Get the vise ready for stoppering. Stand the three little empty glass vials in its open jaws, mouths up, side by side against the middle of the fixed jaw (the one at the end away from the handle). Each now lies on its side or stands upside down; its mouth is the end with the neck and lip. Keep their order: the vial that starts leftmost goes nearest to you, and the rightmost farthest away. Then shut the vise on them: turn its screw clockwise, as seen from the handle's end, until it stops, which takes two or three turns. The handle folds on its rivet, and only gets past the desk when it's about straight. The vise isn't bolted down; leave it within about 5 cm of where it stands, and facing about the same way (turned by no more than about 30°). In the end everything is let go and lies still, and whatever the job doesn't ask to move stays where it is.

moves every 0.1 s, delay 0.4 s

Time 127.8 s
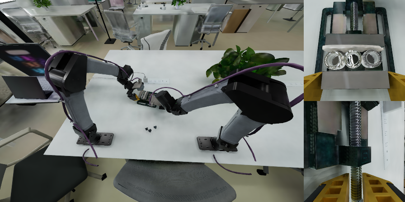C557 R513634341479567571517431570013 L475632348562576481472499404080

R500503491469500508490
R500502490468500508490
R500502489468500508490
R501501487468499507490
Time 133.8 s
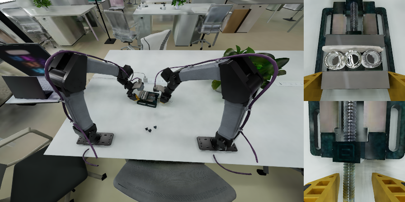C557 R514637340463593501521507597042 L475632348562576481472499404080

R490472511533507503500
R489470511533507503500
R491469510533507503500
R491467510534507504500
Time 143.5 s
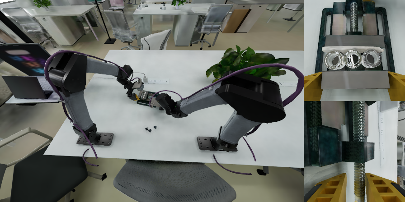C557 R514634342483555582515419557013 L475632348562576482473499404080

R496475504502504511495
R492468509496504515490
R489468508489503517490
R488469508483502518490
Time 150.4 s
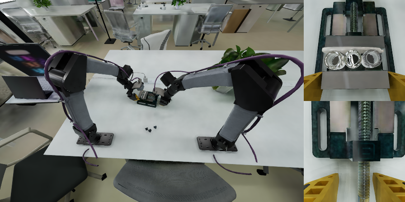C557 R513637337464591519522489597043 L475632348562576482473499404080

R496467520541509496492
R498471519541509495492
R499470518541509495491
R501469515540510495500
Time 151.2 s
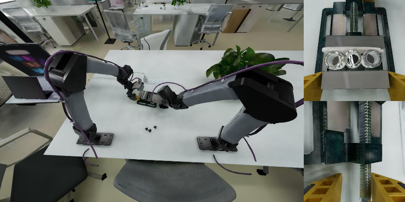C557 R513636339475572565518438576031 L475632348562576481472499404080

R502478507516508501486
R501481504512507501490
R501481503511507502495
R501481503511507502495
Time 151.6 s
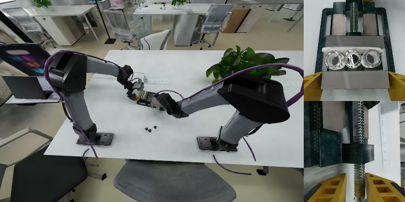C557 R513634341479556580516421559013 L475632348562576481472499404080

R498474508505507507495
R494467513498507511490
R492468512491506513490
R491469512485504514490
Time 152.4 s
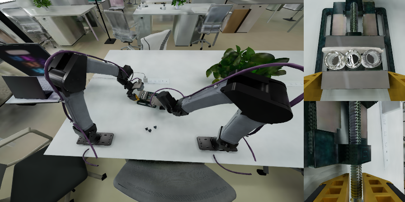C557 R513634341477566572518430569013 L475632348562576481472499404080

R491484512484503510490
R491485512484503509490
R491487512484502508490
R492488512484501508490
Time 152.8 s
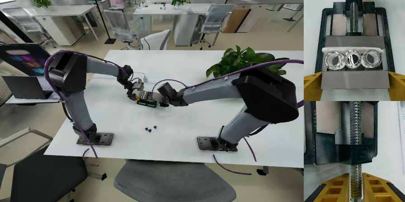C557 R513635340472581551522454586013 L475632348562576481472499404080

R492489511484500507490
R492490510484500506490
R493491509484499506490
R493492509485498506490
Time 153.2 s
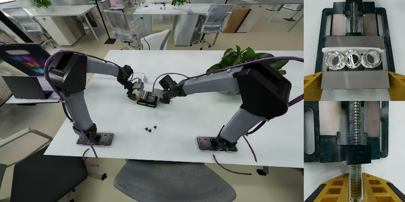C557 R513635339466590527524480595013 L475632348562576481472499404080

R494492508485498505490
R495493507484498505490
R496494506484498505490
R496494506484497504490
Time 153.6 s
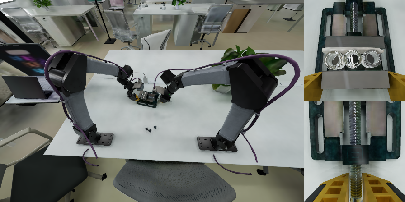C557 R513636338460592503525508597013 L475632348562576481472499404080

R497495505484497504490
R498495504483497504490
R498495503484497504490
R499495502483497504490
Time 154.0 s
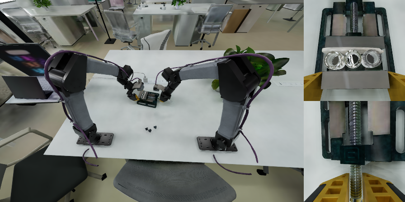C557 R512635337454586479524534591013 L475632348562576481472499404080

R499495501483497504490
R500495501482497504490
R500495501482497504490
R501495500481497503490
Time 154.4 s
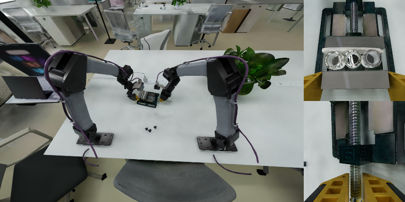C557 R512635336448575458521558579013 L475632348562576481472499404080

R501496501489497501490
R501496501496497500490
R500498502502497499490
R500498503503498498490
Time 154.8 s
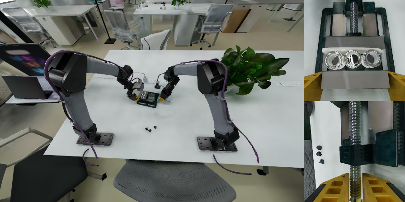C557 R512634335444558441516578561013 L475632348562576481472499404080

R500498503503498498490
R500498503503498498490
R500498503503498498490
R500498503503498498490
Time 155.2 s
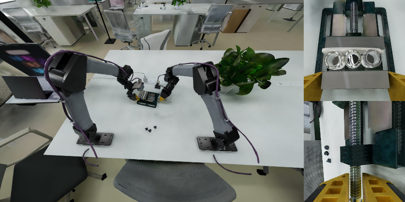C557 R512634335443554438515581557013 L475632348562576481472499404080

R500498503503498498490
R500498502503498498490
R500498502503498499490
R500498502503498499490
R500498501503498499490
R500498501503498499515
R500498501502499499515
R500498501502499499512
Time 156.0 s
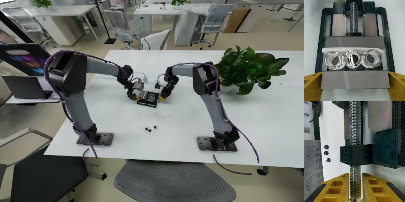C557 R512634336444554438515581557013 L475632348562576482473499404080

R501500495
R500501492499498497500
R500501492499497497500
R496498491508497496506
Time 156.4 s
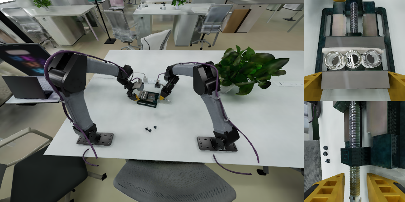C557 R512633338442555440514579559026 L475632348562576482473499404080

R492495490516497495506
R492494490523497493508
R491491494529498492505
R491492500531499492506
R493497504532500491500
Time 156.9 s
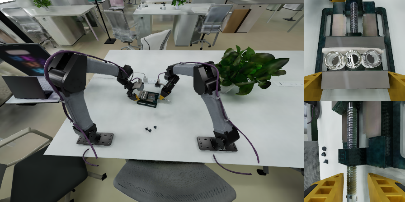C557 R512634338442558442515577562031 L475632348562576482473499404080

R495501507532501491500
R496502508532502491500
R496499508533503491500
R495496511534503492500
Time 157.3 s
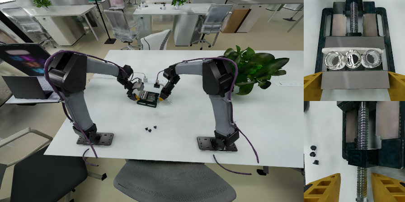C557 R511632337446573458516558580039 L475632348562576482473499404080

R494493512535504492500
R494492514535504493500
R495491514535505493500
R496489515536506494500
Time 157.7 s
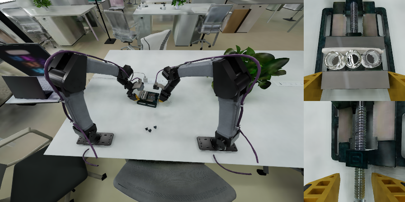C557 R511633337452585479520534592039 L475632348562576482473499404080

R497487515536506494500
R496484515537506495500
R496482516537506496500
R497481515538507496500
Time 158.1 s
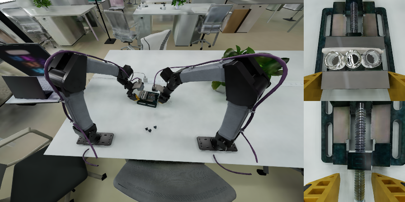C557 R511634338459591504522506597039 L475632348562576482473499404080

R497479515538507497500
R498476515539507497500
R499478514539507496500
R501480513539508495500
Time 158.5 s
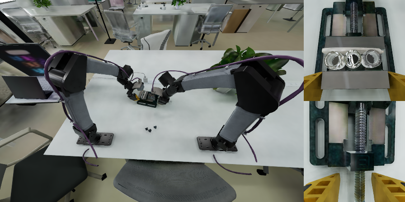C557 R511635339465589528521478595039 L475632348562576482473499404080

R502479511540508496492
R503477511540508497492
R504476509540508497490
R505475509539509497495
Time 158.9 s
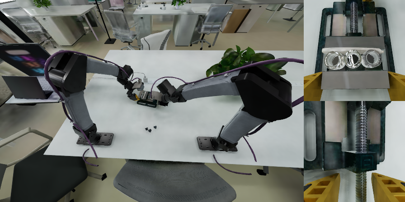C557 R511636339472580552520452585039 L475632348562576482472499404080

R504479507530508498484
R505482505521507500484
R505481504515507502486
R504484502512506503490
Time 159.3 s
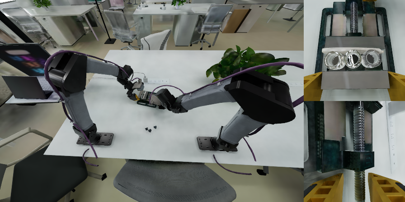C557 R511634341476562575517427566027 L475632348562576482472499404080

R505484502511507504491
R505484502511507504495
R504484502510507504495
R501478506503506509495
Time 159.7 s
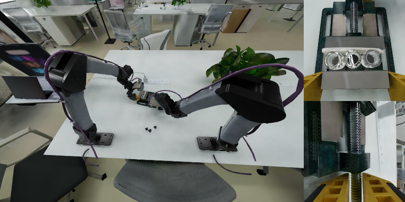C557 R511633341479556580514420559013 L475632348562576481472499404080

R497471510496506514490
R495472509488504515490
R494473509482503516490
R494477509481503515490
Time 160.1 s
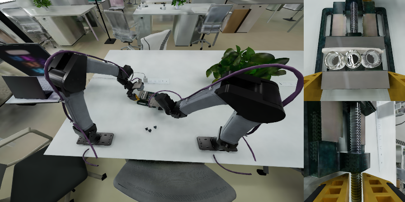C557 R511633341479555580514420559013 L475632348562576481472499404080

R494481508481503514490
R494484508481502512490
R494488508481502511490
R494489507481502511490
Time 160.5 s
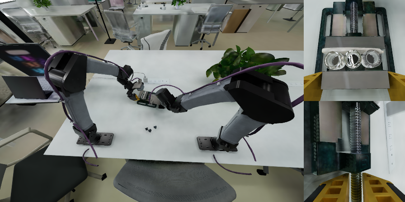C557 R511634341475572565519437576013 L475632348562576481472499404080

R494490507481501510490
R495490506480501510490
R495491505480500509490
R495492504480499509490
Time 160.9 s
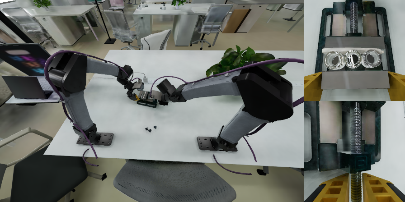C557 R511634340469585542522463590013 L475632348562576481472499404080

R496493503480498508490
R496494502480498508490
R497494501480497508490
R498495500479497508490
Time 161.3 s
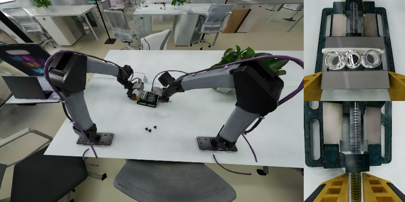C557 R511635339463591517524492597013 L475632348562576481472499404080

R498495500479497507490
R499495499479497507490
R500495498479497507490
R500495497479497507490
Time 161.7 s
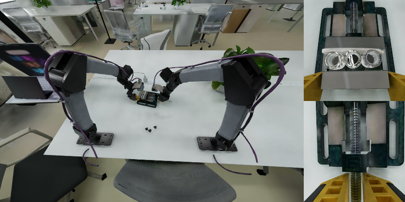C557 R510634338456589492524521595013 L475632348562576481472499404080

R501495496479497507490
R501495496478497507490
R502495495477497507490
R504496495477497505490
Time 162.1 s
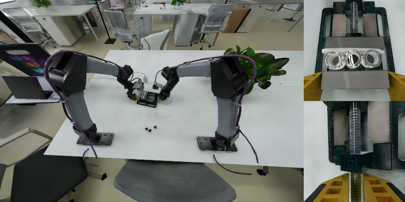C557 R510634338450580468522548585013 L475632348562576481472499404080

R507498494476497504490
R506498495485497502490
R506499495492498501490
R506500496498498499490
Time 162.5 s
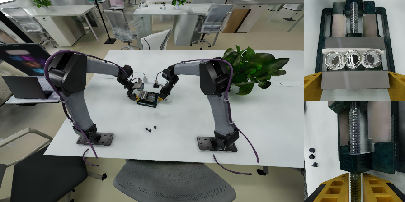C557 R510634337445565448518570569013 L475632348562576482472499404080

R506500496
R506500496
R506500496
R506500496
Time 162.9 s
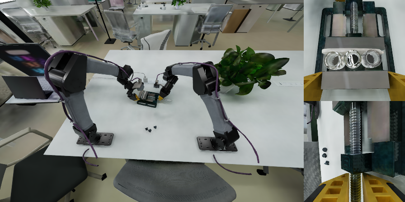C557 R510633337443556440515579560013 L475632348562577482473499404080

R506500496
R506500496
R506500496
R505500496
R506500496
R505500496
R505500496499498499515
R505500496499498499515
R505500496499498498512
R502501493498498497500
R498502490497498497500
R497503489497498496500
R495502489504498494505
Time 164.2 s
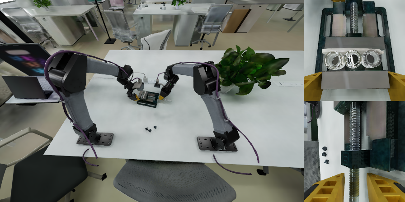C557 R512633339442556441513578561026 L475632348562577482473499404080

R494500489512497492505
R494500490519498491507
R491493496526499491505
R488493502530500492506
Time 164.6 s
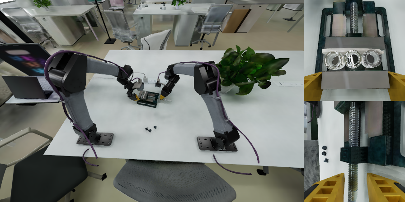C557 R512633339442556441513578562028 L475632348562577482473499404080

R487495507532501493500
R488498510532503493500
R488499512532504493500
R487497514532504494500
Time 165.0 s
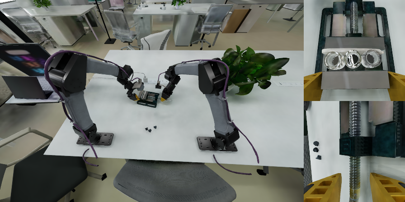C557 R514633336449570450516565574037 L475632348562577482473499404080

R486494515533505495500
R486491516533505496500
R487489516533506496500
R486487517534506497505
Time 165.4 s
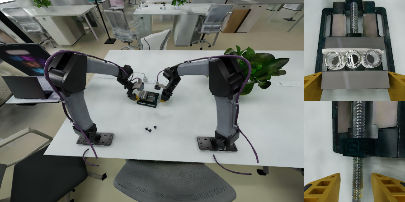C557 R514635337454584469519543588038 L475632348562577482473499404080

R487486517535507498505
R487484517535507499500
R486481518535508499500
R486478519536508500500
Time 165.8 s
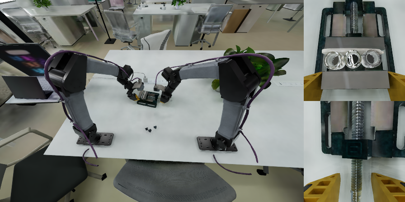C557 R514635338461592491521518596040 L475632348562577482473499404080

R486477519536508501500
R487475517537507501500
R487473518537507502500
R488471517538508502500
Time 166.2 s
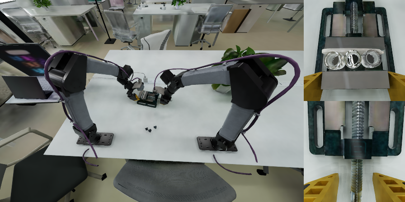C557 R514636339467593515521491597043 L475632348562577482473499404080

R488469516538508503500
R490472514538508502492
R491476513538507502492
R492473512539508502491
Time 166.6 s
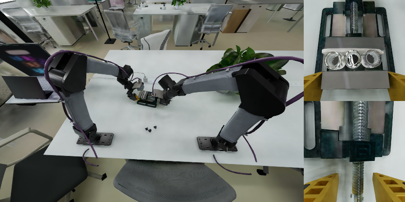C557 R514636340473588538520466592043 L475632348562577482473499404080

R493470511539508503495
R494471509538508503493
R496474506537507503495
R496478505529507505484
